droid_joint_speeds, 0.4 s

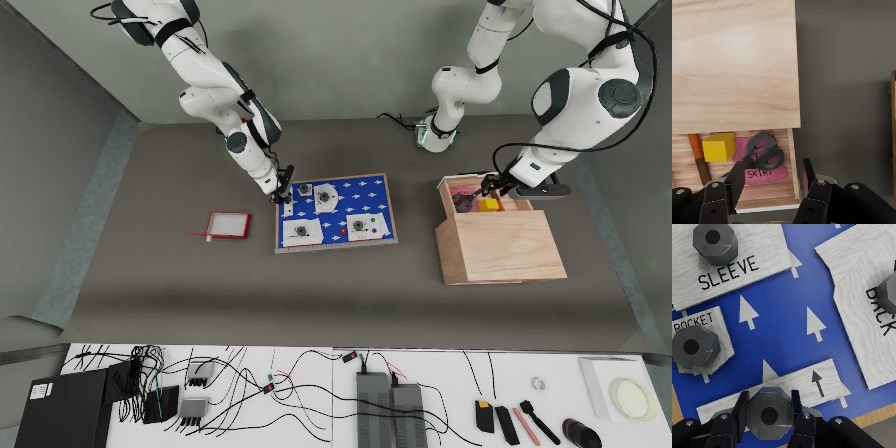R joints 26 -3 10 -144 15 149 -51, 397 -216 169, 5 20 -98, 97 -26 0, 39. L joints -20 -12 16 -115 3 104 -5, 502 504 397, 0 0 -100, 0 -100 0, 53. Camera 833 38 1054, -33 -4 -94, 0 100 -4

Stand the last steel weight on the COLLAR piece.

[0.00, 0.04, 0.00, -0.01, 0.01, 0.05, -0.01, 1.00, 0.00, 0.00, 0.00, 0.00, 0.00, 0.00, 0.00, 0.41]
